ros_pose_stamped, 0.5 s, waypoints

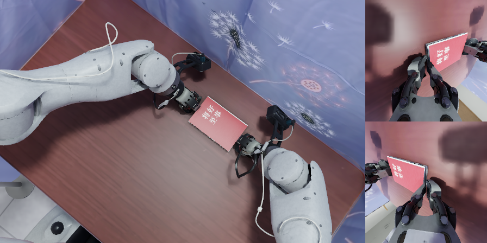R 518 -128 11, 17 53 -83, 6 -85 -53, 0. L 525 27 11, 13 -54 -83, -12 -84 53, 0. Camera 311 -64 956, 16 10 -98, 58 -81 1
right_pose: {position: {x: 0.5182, y: -0.1280, z: 0.0114}, orientation: {x: -0.957, y: -0.003, z: -0.091, w: 0.277}}
right_gripper: {position: 0.0000}
left_pose: {position: {x: 0.5248, y: 0.0275, z: 0.0110}, orientation: {x: 0.955, y: -0.040, z: 0.079, w: 0.282}}
left_gripper: {position: 0.0000}

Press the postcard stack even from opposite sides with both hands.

right_pose: {position: {x: 0.5097, y: -0.1678, z: 0.0376}, orientation: {x: -0.956, y: -0.002, z: -0.093, w: 0.277}}
right_gripper: {position: 0.0262}
left_pose: {position: {x: 0.5187, y: 0.0677, z: 0.0365}, orientation: {x: 0.956, y: -0.040, z: 0.079, w: 0.281}}
left_gripper: {position: 0.0262}
